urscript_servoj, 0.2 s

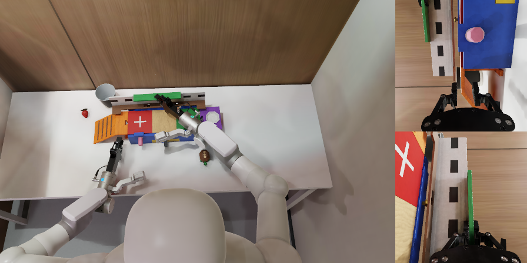R joints 57 14 -73 -54 -34 -8 -9, 659 100 165, 68 74 -1, 0 1 100, 7. L joints -18 61 62 -100 25 24 32, 510 261 75, 98 -20 -1, -1 0 -100, 24. Camera 1 -25 1228, 43 -2 -90, -3 -100 1
servoj([1.0020, 0.2419, -1.2708, -0.9496, -0.5850, -0.1467, -0.1632]) # right
rq_move(230) # right
servoj([-0.3070, 1.0630, 1.0867, -1.7518, 0.4330, 0.4205, 0.5630]) # left
rq_move(168) # left

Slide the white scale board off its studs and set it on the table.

servoj([1.0052, 0.2461, -1.2653, -0.9562, -0.5797, -0.1440, -0.1583]) # right
rq_move(255) # right
rq_move(169) # left
